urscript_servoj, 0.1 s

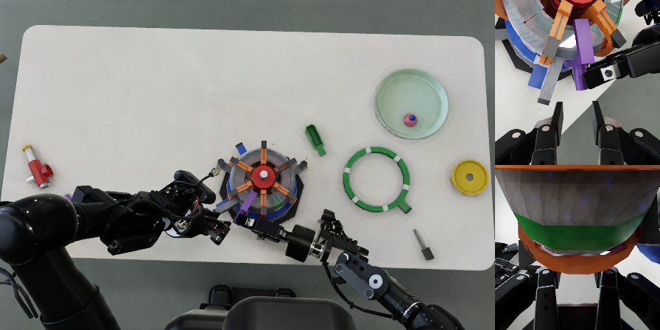R joints 14 -10 31 66 -76 21 39, 277 49 130, 32 95 1, 0 1 -100, 39. L joints -116 30 54 -116 39 -7 -2, 267 95 179, 9 -46 -88, -60 -73 32, 32. Camera 140 29 1358, 21 1 -98, 5 -100 0
servoj([0.2506, -0.1744, 0.5340, 1.1583, -1.3252, 0.3644, 0.6840]) # right
rq_move(141) # right
servoj([-2.0277, 0.5219, 0.9403, -2.0171, 0.6840, -0.1263, -0.0300]) # left
rq_move(162) # left

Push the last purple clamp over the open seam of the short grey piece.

servoj([0.2496, -0.1739, 0.5359, 1.1583, -1.3268, 0.3656, 0.6836]) # right
rq_move(138) # right
servoj([-1.9810, 0.5578, 0.9306, -1.9922, 0.5781, -0.1479, -0.0728]) # left
rq_move(160) # left
